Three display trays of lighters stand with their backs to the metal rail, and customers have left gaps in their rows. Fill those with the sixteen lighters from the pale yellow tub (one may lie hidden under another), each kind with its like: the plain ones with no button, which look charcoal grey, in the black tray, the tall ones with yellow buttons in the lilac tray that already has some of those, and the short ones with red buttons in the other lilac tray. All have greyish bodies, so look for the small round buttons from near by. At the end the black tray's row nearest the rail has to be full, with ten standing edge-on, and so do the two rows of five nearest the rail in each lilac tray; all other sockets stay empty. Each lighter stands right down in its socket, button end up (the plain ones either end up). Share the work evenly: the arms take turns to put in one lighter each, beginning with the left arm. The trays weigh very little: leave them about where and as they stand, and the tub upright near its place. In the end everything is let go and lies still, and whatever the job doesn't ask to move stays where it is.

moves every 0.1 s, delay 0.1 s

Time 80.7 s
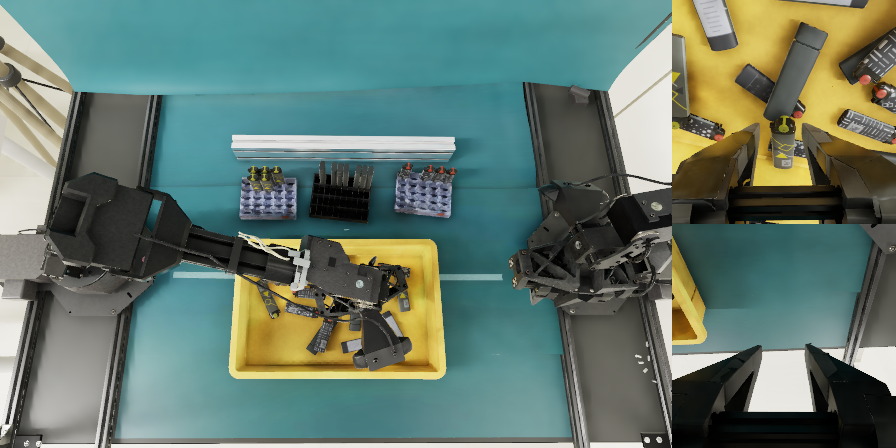C573 R581657270496596472600501490032 L512692277498600508404501471031

L497513500
L498512500
L497512500
L498512500
L498509500
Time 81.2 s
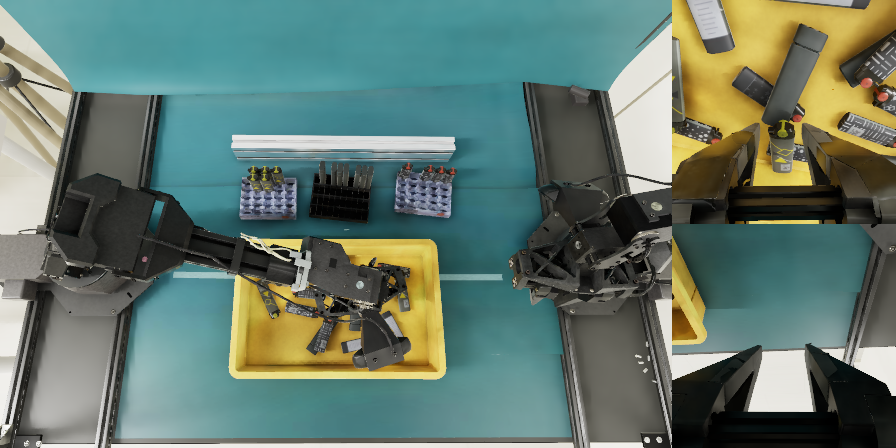C573 R581657270496596472600501490032 L511694277497600508404499471031

L499505500
hold
hold
hold
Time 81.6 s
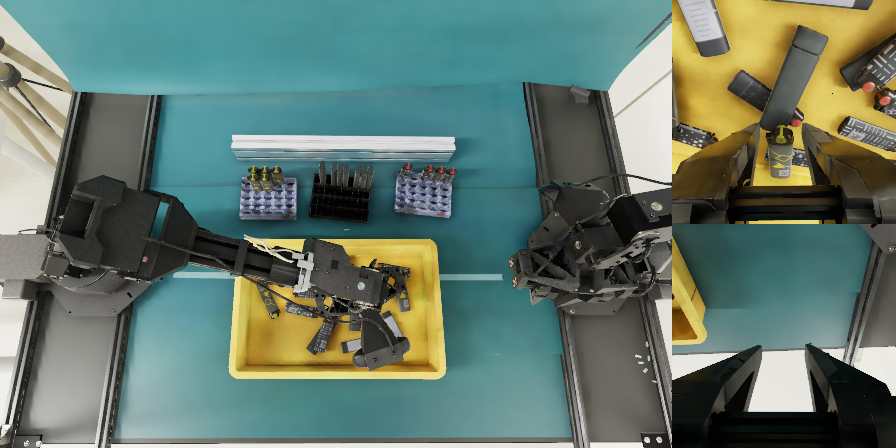C573 R581657270496596472600501490032 L511695278496600508404499471031

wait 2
L500499499
L500498499
L500498499500501500476
L500498500500500500476
L501498500499500499487
L501498500500500499490
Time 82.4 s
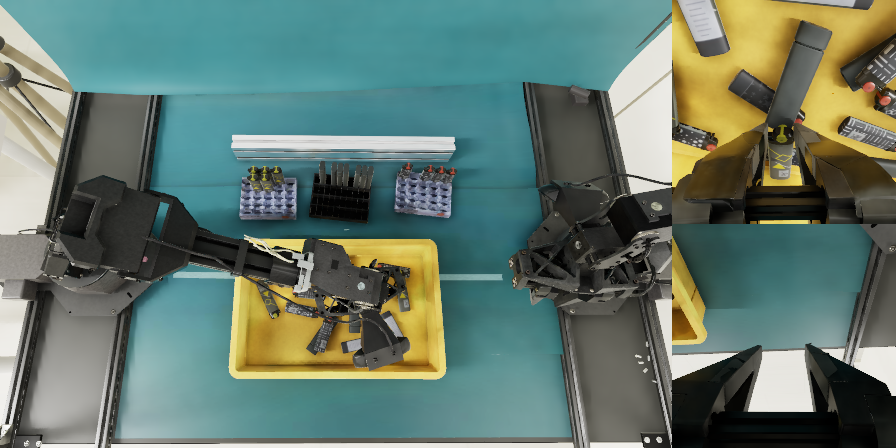C573 R581657270496596472600501490032 L511695278496600508404499471018

L500498499500501500490
L500498499500501500490
L500498500
L501498500
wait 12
L500492498
L501484496
L500474494
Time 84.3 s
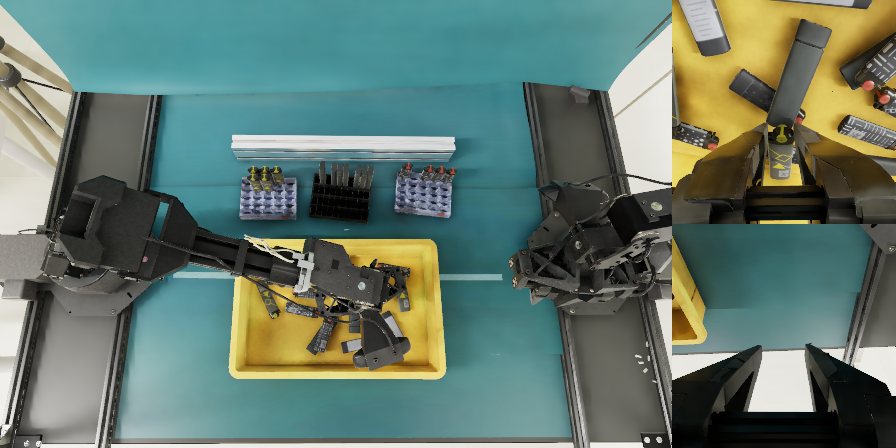C573 R581657270496596472600501490032 L511694278495600509404498471018

L500467492
L496455494505497497490
L493447497511494495490
L483442503516491494490
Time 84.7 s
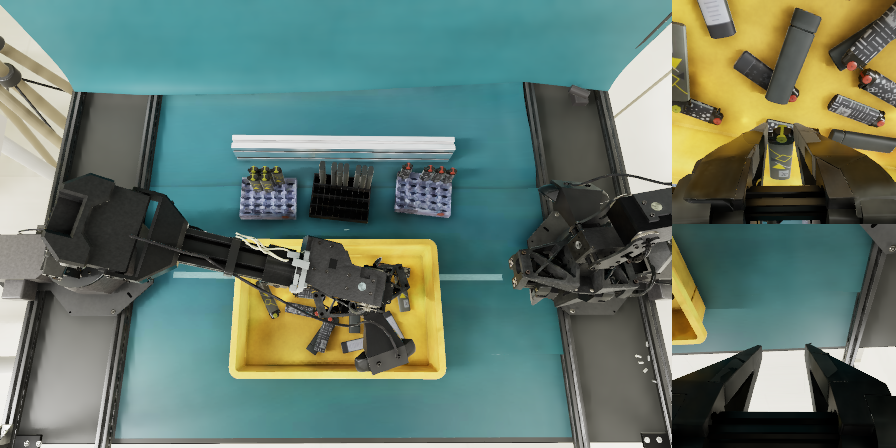C573 R581657270496596472600501490032 L510682277496599514406501467018

L474441509519491494490
L479460507513471490490
L488482504506453485490
L495497503502443483490
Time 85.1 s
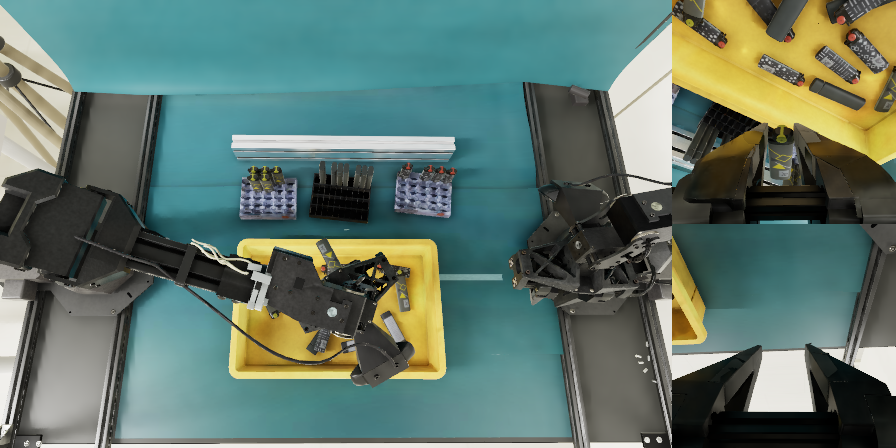C573 R581657270496596472600501490032 L504667278499596529418516445018

L496500502501441482490
L497499501500441482490
L499500502500441482490
L499500502500440481490
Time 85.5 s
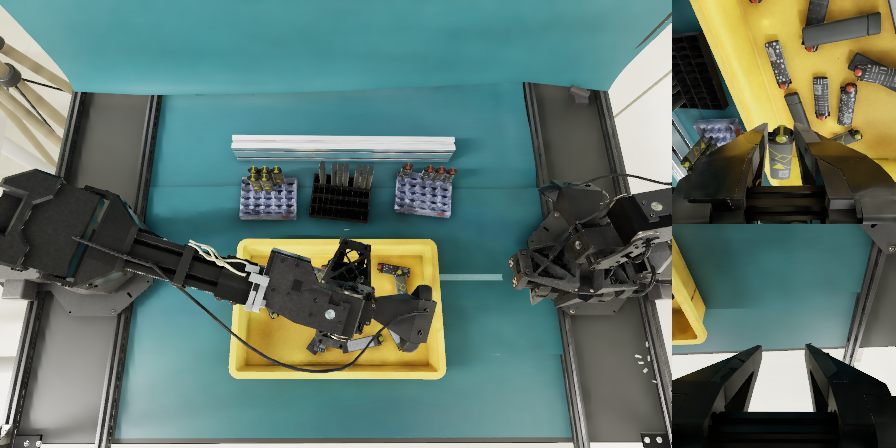C573 R581657270496596472600501490032 L503666279499595530494530405018

L500499501501440481490
L501499501501440481490
L501500502501441481490
L501501502501441481490
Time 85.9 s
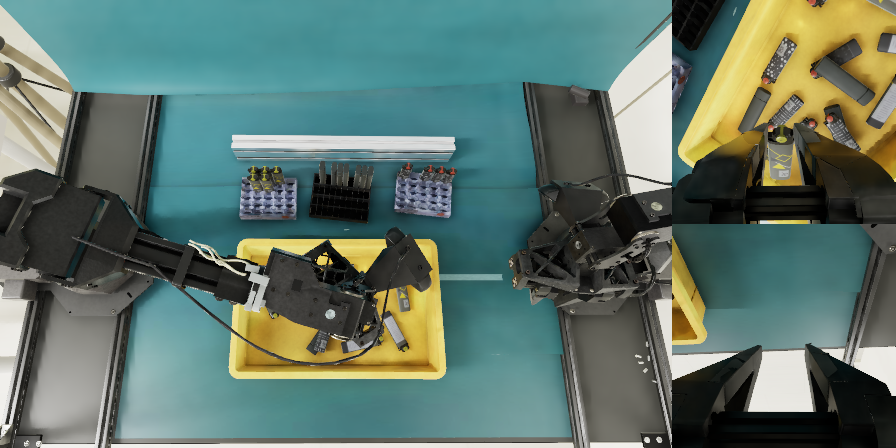C573 R581657270496596472600501490032 L503666278500595530561524424018

L501501503501441481490
L486488510507460486490
L471474518513479492490
L462470520515490496490
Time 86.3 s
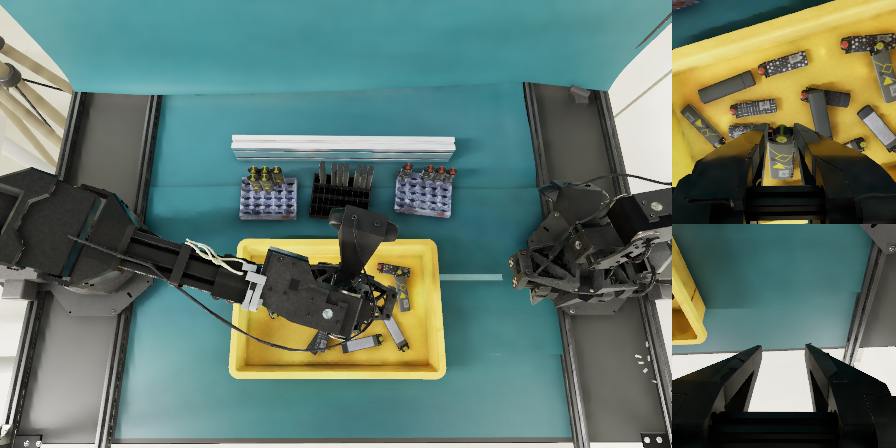C573 R581657270496596472600501490032 L499663281500593536597509479018

L462473518515493497490
L465481516513494498490
L465485518513494498490
L464488520514494498490
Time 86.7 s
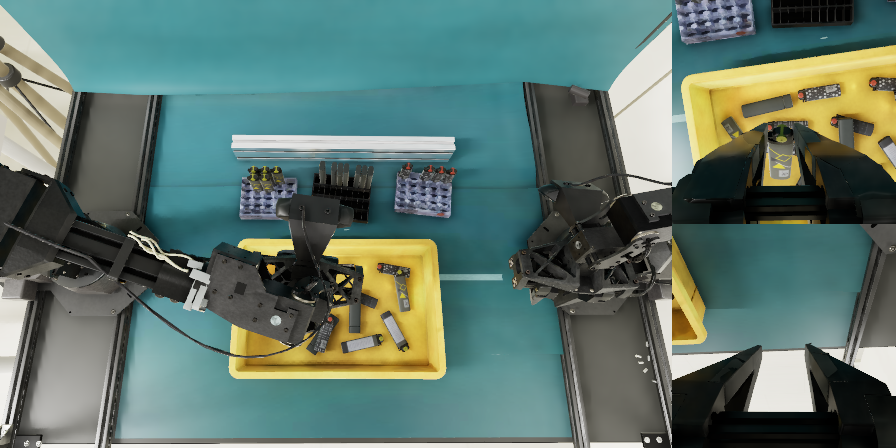C573 R581657270496596472600501490032 L487654286500587549599507488018

L464490519514495498490
L464494521515494498490
L463497522516494498490
L468499521514494499490
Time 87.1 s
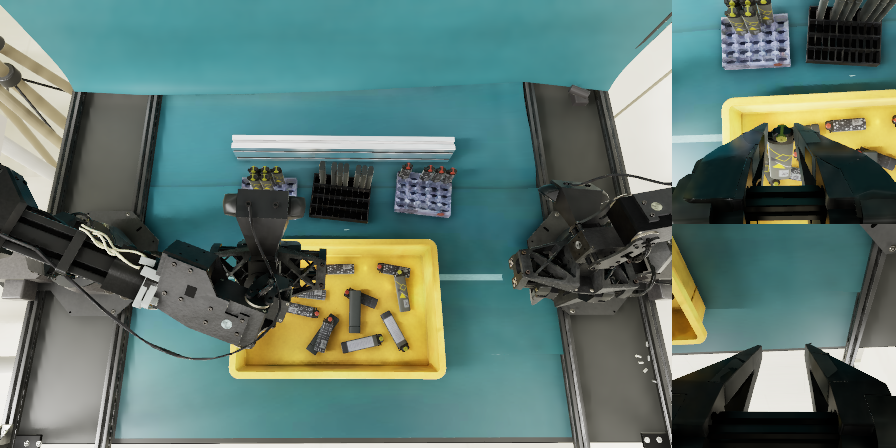C573 R581657270496596472600501490032 L477650291499580560600504496018

L469505522513495499490
L471509522512496500490
L474511521511496500490
L484509513507498501490
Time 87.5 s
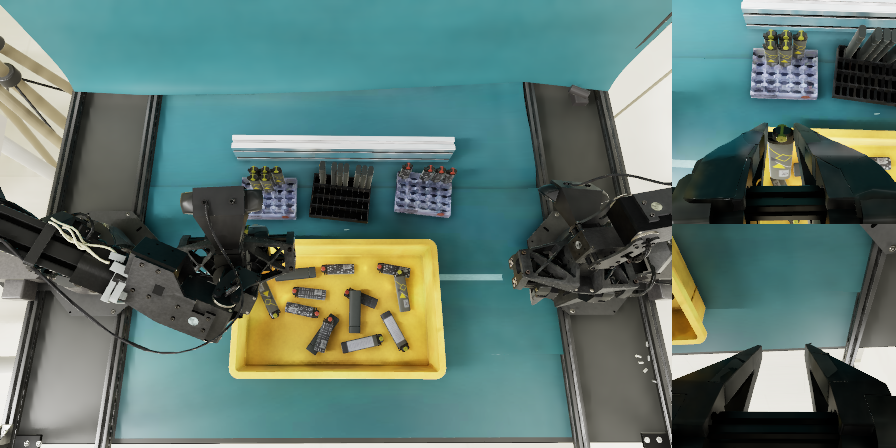C573 R581657270496596472600501490032 L466651298496572569600502504018

L490512510505500501490
L493515510504500501490
L493516511503500501490
L494515511503500502490
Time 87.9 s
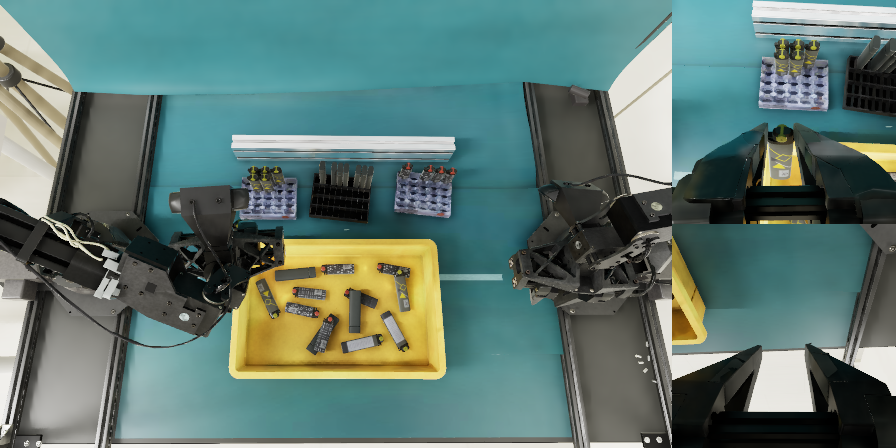C573 R581657270496596472600501490032 L463654301497570571600501504018

L494513511503500502490
L495512510503499502490
L495511510503499502490
L495511510503499502490
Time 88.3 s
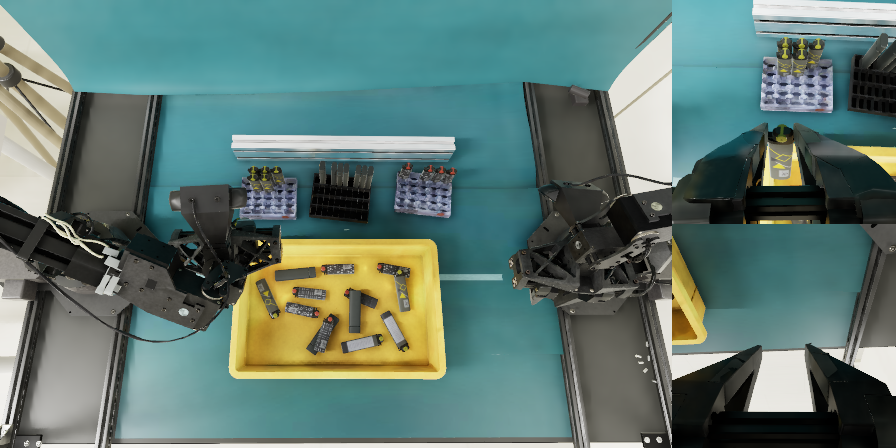C573 R581657270496596472600501490032 L462657302497570571600501503018

L494511510503499502490
L496508509503499501490
L496506507503499502490
L497504506503499502490
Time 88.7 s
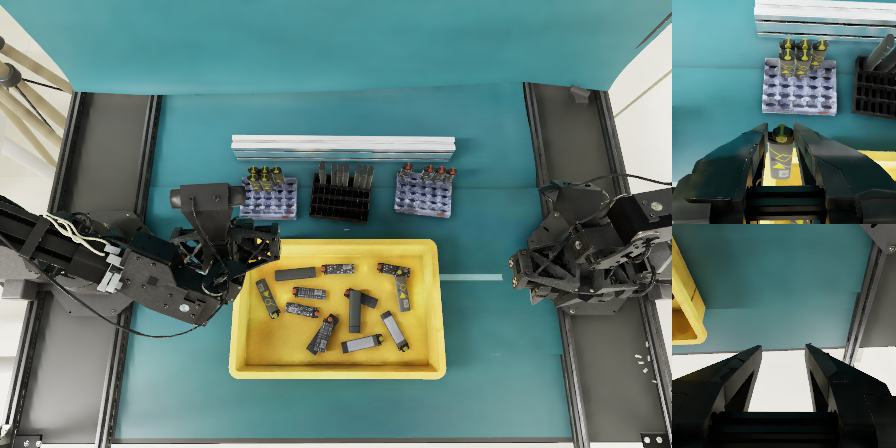C573 R581657270496596472600501490032 L461659304497570571600500504018

L497505506503499502490
L497505506503499502490
L497505506503499502490
L498504504
L499503502
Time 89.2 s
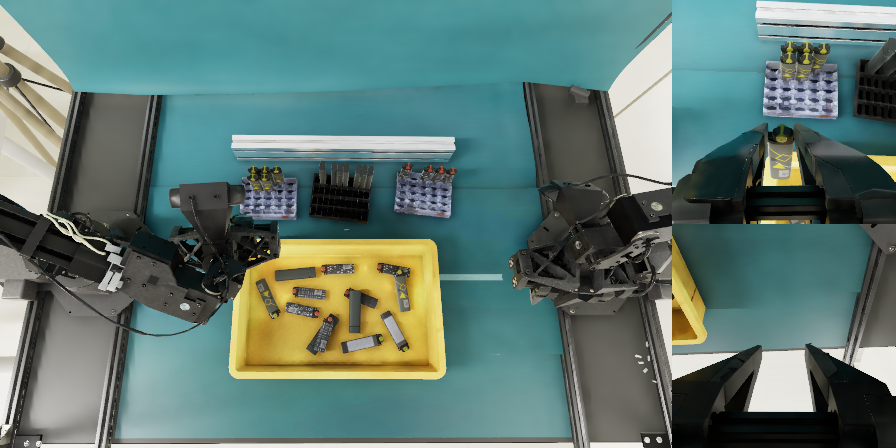C573 R581657270496596472600501490032 L460659305497569572600501504018

L499503501
L499502501
hold
hold
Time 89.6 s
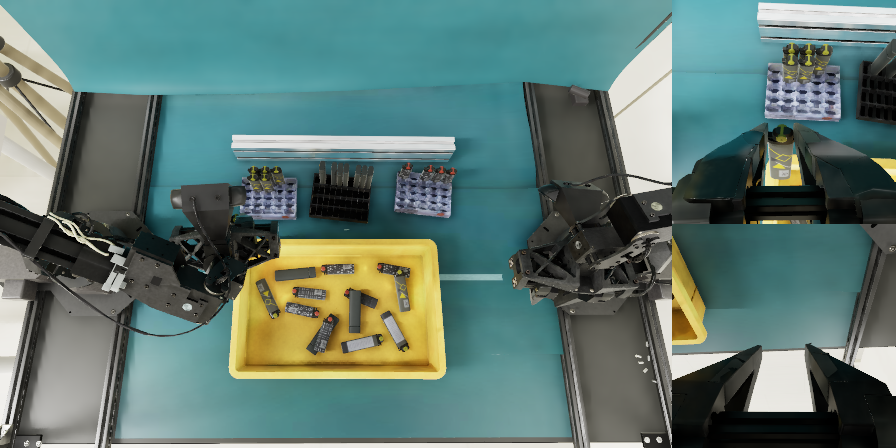C573 R581657270496596472600501490032 L460660305496568573600502504018

hold
L498499512504499500490
L496498524509498500490
L495496533512497500490
L495496535512497500490
L493497537514499500490
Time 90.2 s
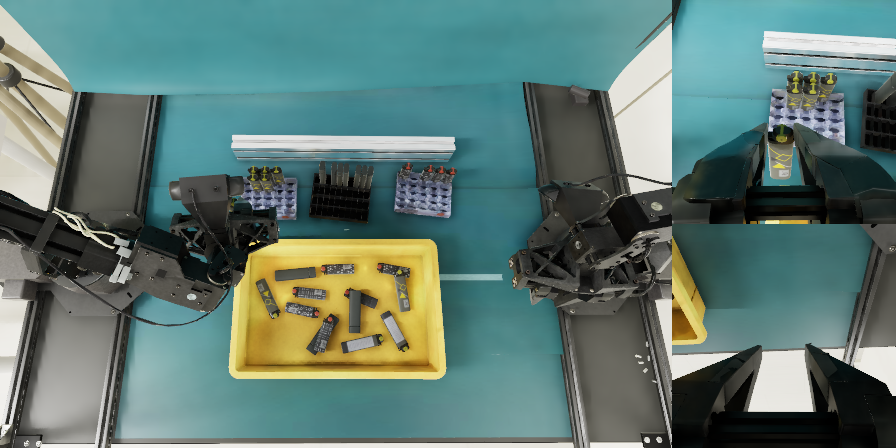C573 R581657270496596472600501490032 L459659313493560580600501507018

L492498535514500500490
L493498530513501500490
L495498522509501499490
L498500518508501499490
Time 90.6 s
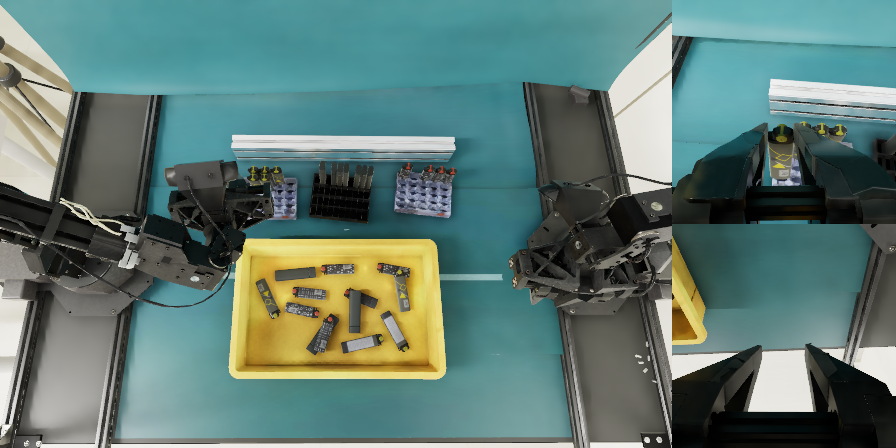C573 R581657270496596472600501490032 L456658325492547588600500508018

L500501516508500500490
L501501514507500500490
L500502512506500500490
L500502510505501500490
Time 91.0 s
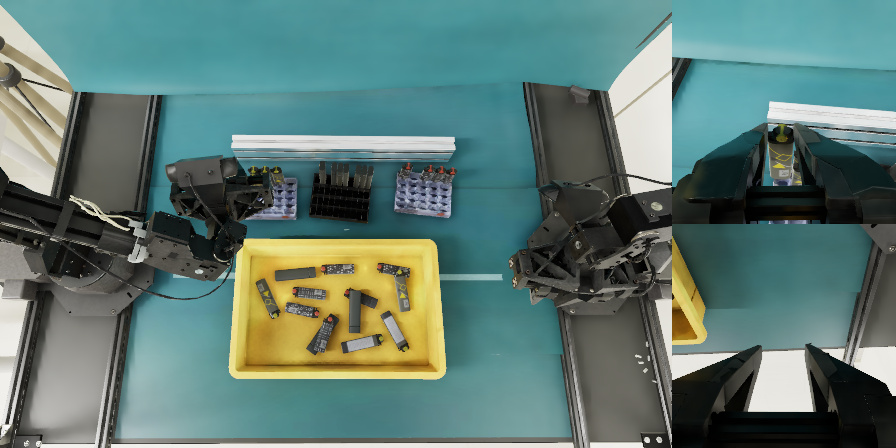C573 R581657270496596472600501490032 L455659330493539592600499508018

L501501509504501500490
L500501508504501500490
L500502508504500500490
L500502506503500500490
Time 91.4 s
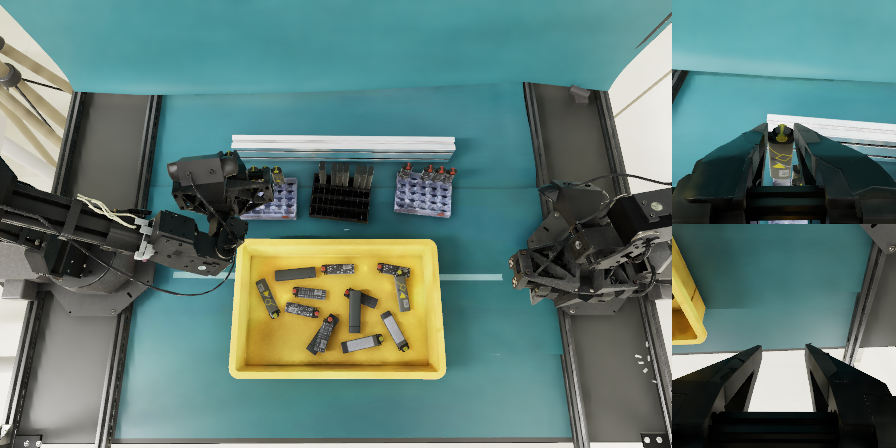C573 R581657270496596472600501490032 L455659333493533594600498508018

L500501504
hold
hold
hold
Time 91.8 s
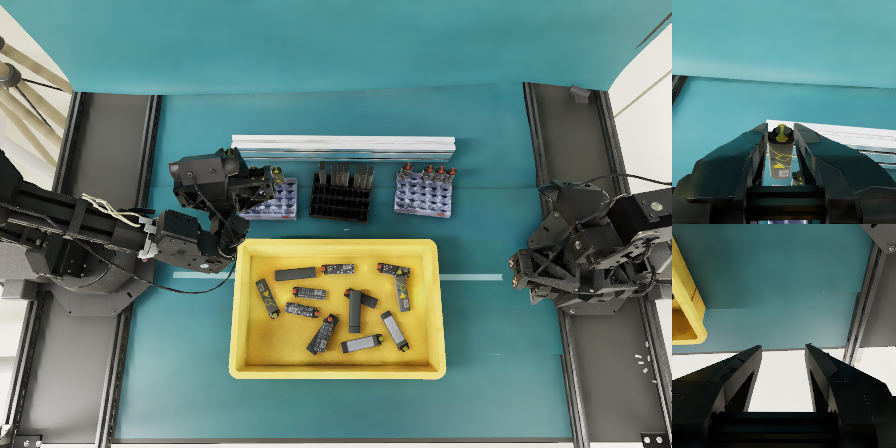C573 R581657270496596472600501490032 L455659335493532595600498508018

hold
R487500499 L499511500
R473499499499501500500 L499521500501500501490
R462502499499502500500 L500520501
R457504499498504501500 L501514502
R456506499498506501500 L501509503
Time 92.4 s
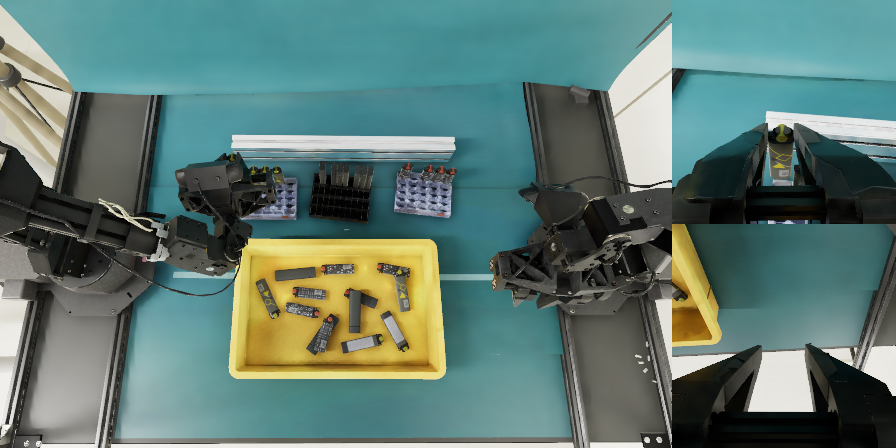C573 R571659269497596472599500489032 L456665335493531595600499508018

R469504500498504501500 L500505502
R469505500499503501500 L500507502
R464506500499504501500 L500510502
R458507500499504502500 L500513503
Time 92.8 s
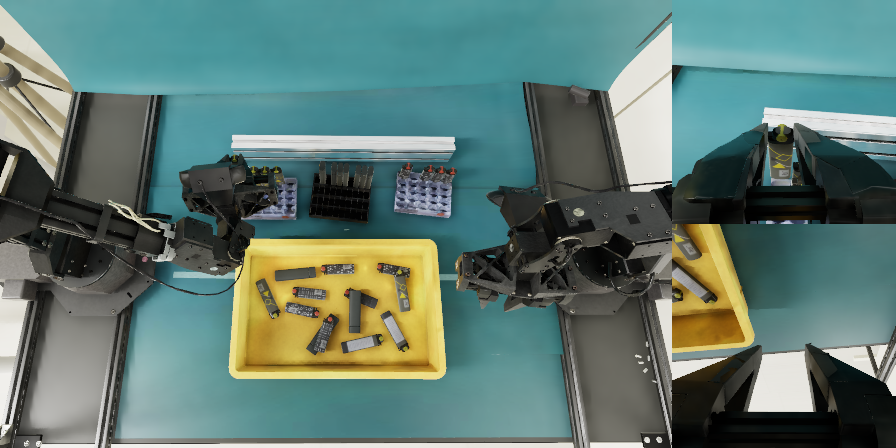C573 R559661268496596471599499485032 L456668336493531595600499508018

R470504501499503502500 L500509503
R470505501499503501500 L500508502
R465507500498504501500 L500509501
R458509500498504502500 L500511501
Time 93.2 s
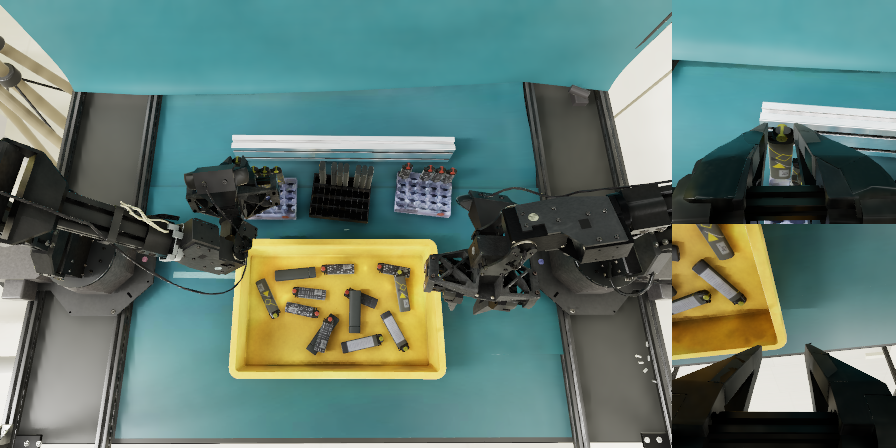C573 R548665268495595470598499481032 L456672336493531595600499508018

R469504501499503502500 L499508501
R470504501499503502500 L499507500
R465505501499504502500 L499508500
R458508501498504502500 L499509500
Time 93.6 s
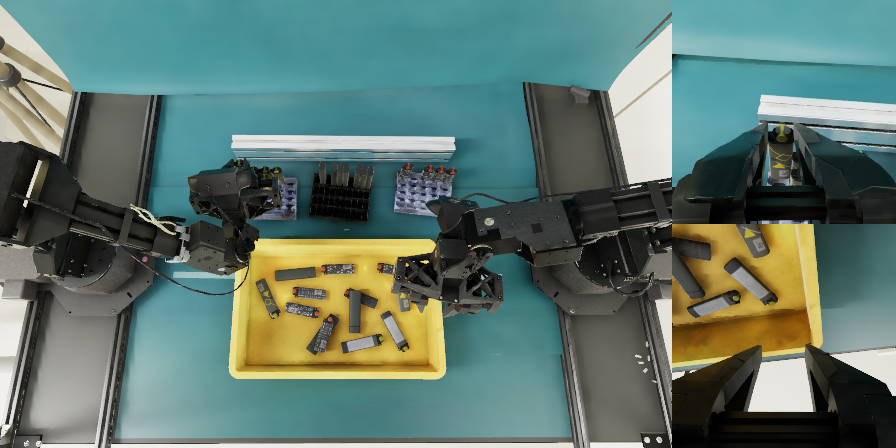C573 R539668267494595470598499479032 L456674337493531595600499508018

R470504501499503502500 L499506500
R470504502499504502500 L499503500
R465505501499504502500
R458507501498505502500
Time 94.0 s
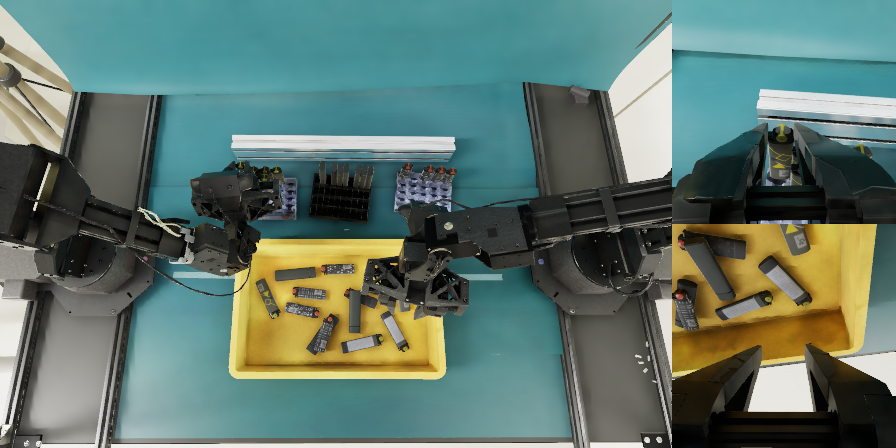C573 R528671266494595469597499477032 L456676337493531595600499507018

R470503502499504502500
R470504502499505502500
R465504501498505502500
R462506501498505502500
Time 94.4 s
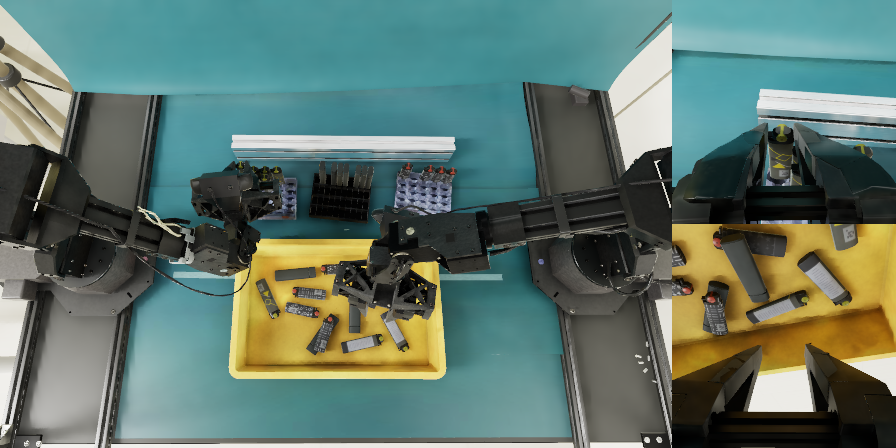C573 R515676266492595468596498472032 L456676337493531595600499507018

R470502503499504502500
R475501503499504502500
R478500502499503503500
R481500503499503502500
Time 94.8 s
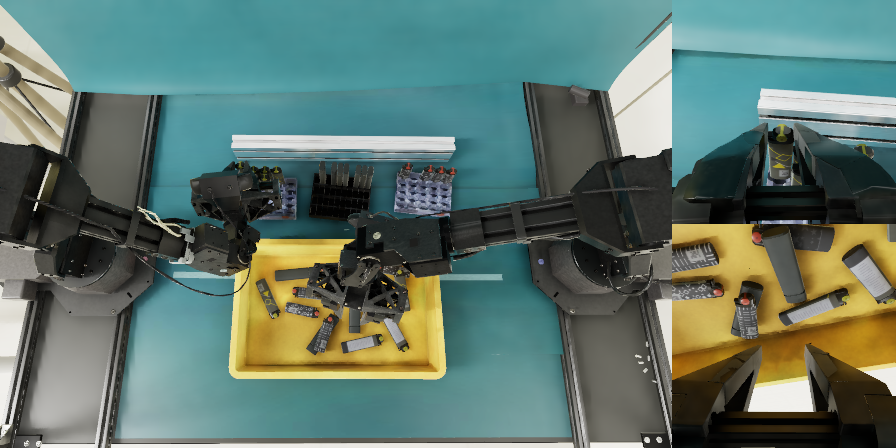C573 R507680265492594468595498470032 L456676337493531595600499508018

R484499503499502502500
R486496503499502503500
R487495503499502503500
R488494503499502503500
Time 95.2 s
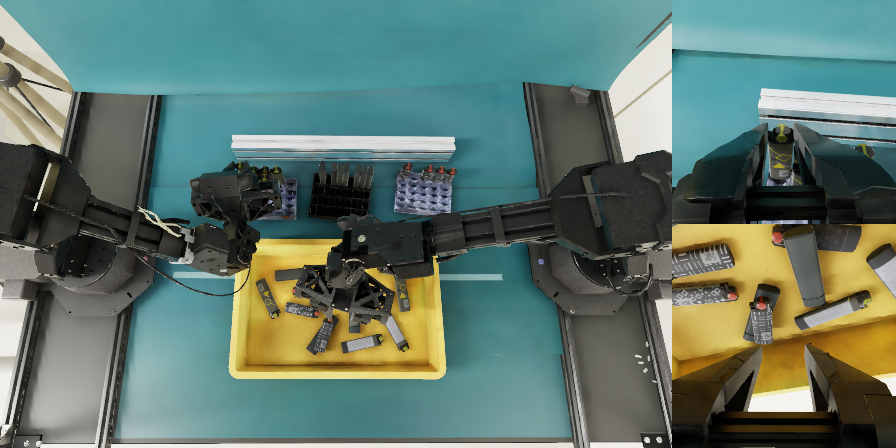C573 R503683265491594467595498469032 L456676337493531595600499508018

R488495504499502502500
R488494504500502502500
R490493503500502502500
R493491504500502503500
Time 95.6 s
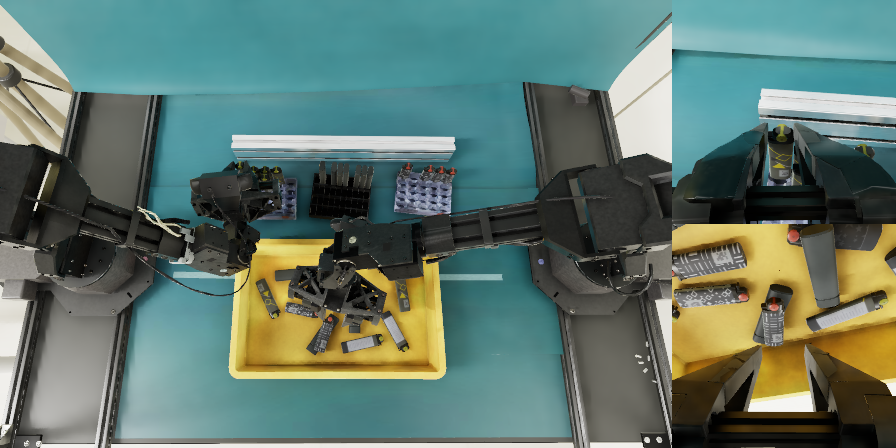C573 R500684265491594467595498468032 L456676337493531595600499508018

R495490503499502503500
R496490503
R497490504
R497490504
R497490503
R498491502
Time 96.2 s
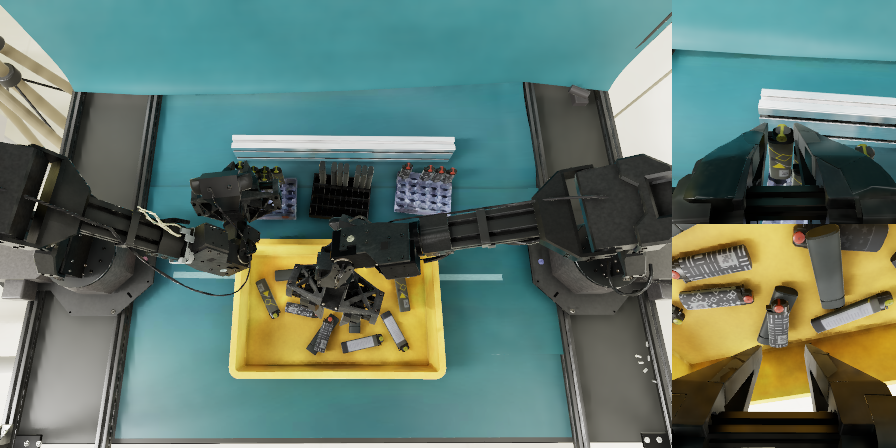C573 R499685266491594467594498467032 L456676337493531595600499508018

R498491500
R499493500
R499496499
hold
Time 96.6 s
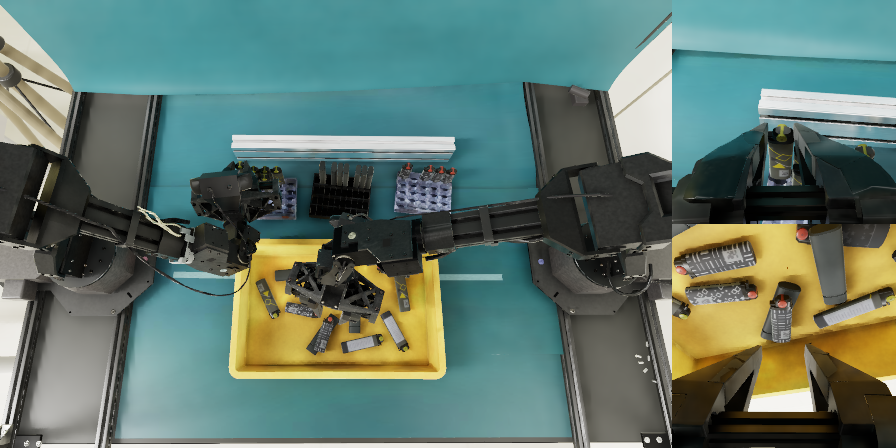C573 R499683266489594467594499467032 L456676337493531595600499508018

hold
hold
R500507501 L500499499
R500515501501500500500 L501498498
R500524501 L501499498
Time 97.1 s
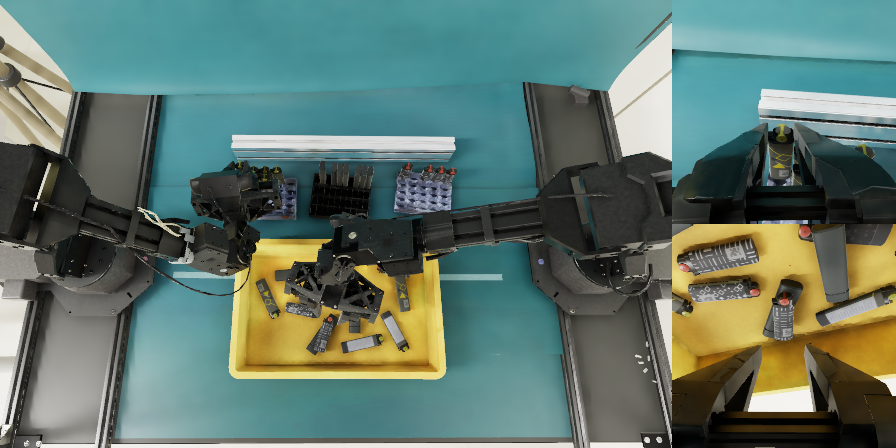C573 R498683266487593467594501466032 L456676337493531595600499508018

R503532501 L501500498
R504535501501500497500 L502501498
R506534501500499496500 L502501498
R506530500500499496500 L502501498
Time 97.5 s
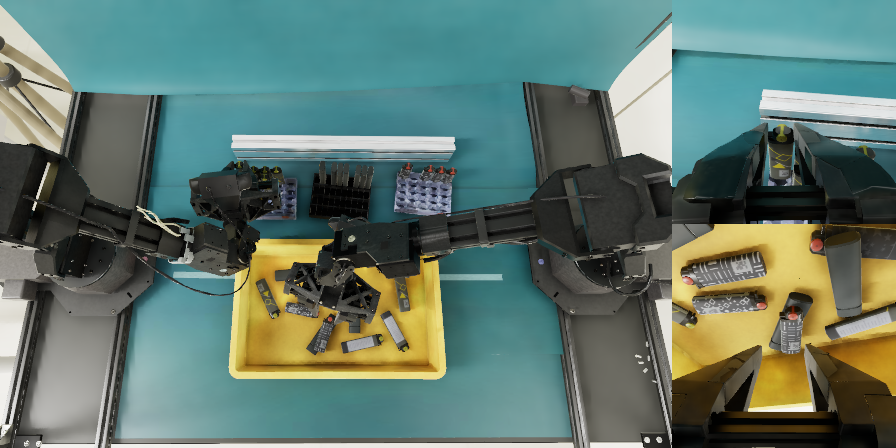C573 R497688266485593468594503465032 L456676337493531595600499508018

R506527500500499496500 L502502498
R506525501500500497500 L502502498
R506523500500499497500 L501502499
R506520500501499497500 L501505499
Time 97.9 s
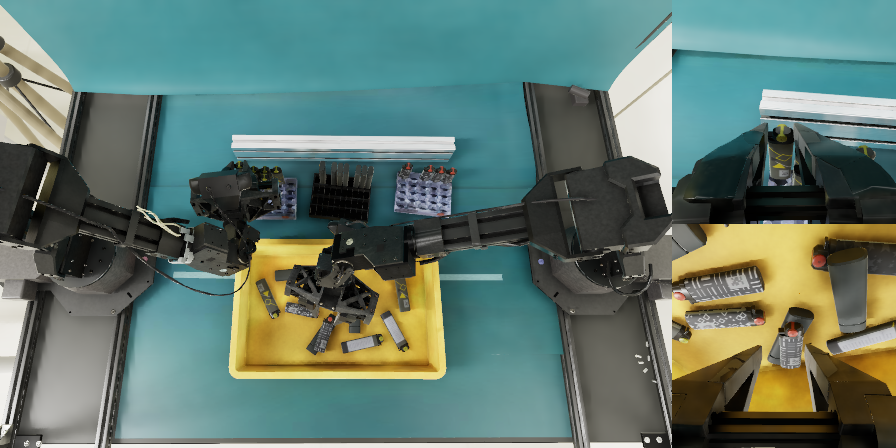C573 R497692266485593467594503466032 L456676337492531595600499508018

R507518500501499496500 L502507499
R507516501500499496500 L502509499
R507516500500500496500 L502507499
R507516500501499496500 L502504499
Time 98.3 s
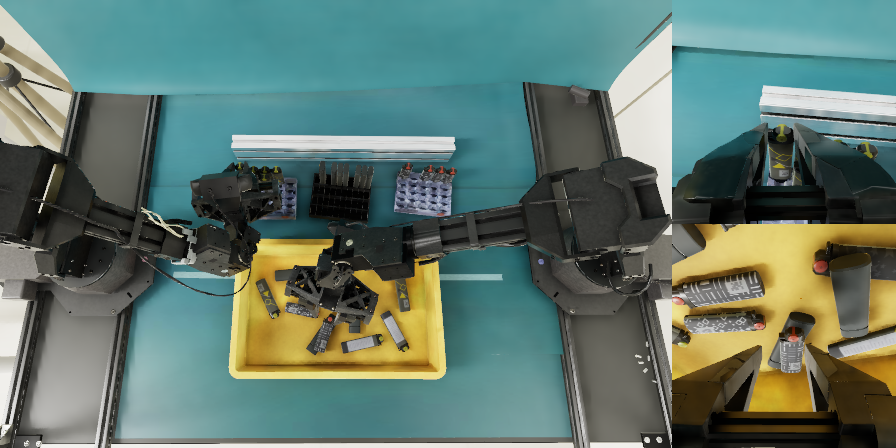C573 R497693266485593467594503466032 L456678337492531595600499509018

R506515501501500496500 L501502499
R505511500 L502502499
R503506500 L502502499
R503504500 L502502499
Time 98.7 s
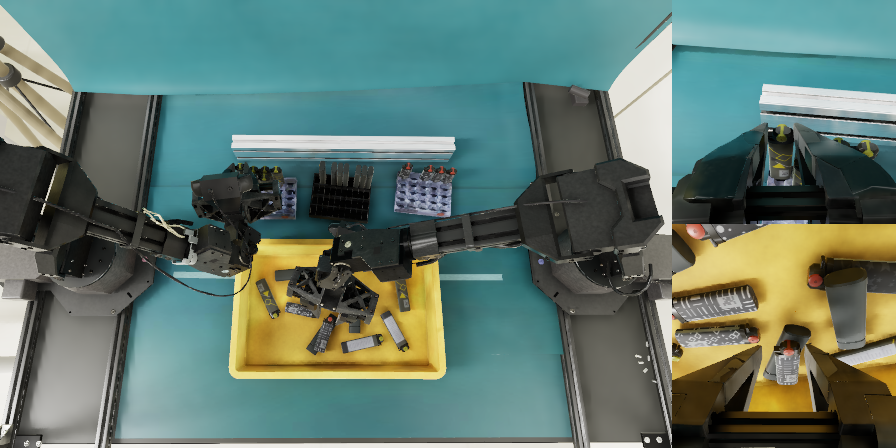C573 R498696266488594468594501466032 L456678336492531595600499509018

R502502499 L502501499
hold
hold
hold
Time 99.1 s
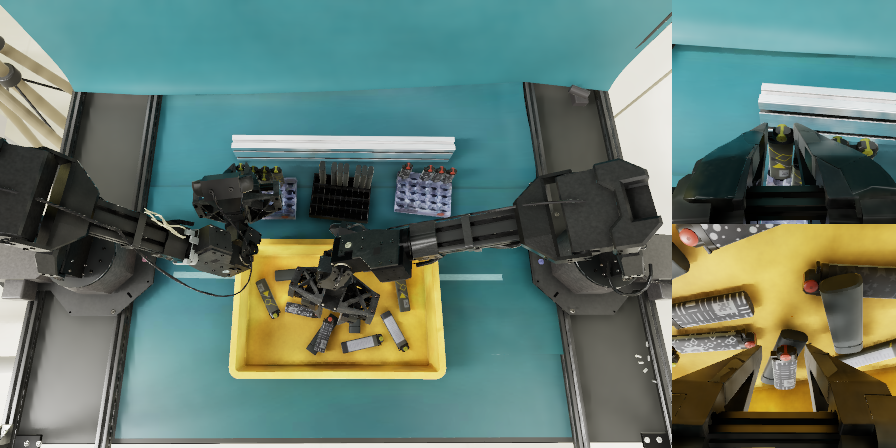C573 R499697266488594468594500466032 L456679336492531595600499508018

hold
R499501499 L500500499500500500515
R499502499 L500500499500500500515
R499501499 L500499499500500500511
R499500499
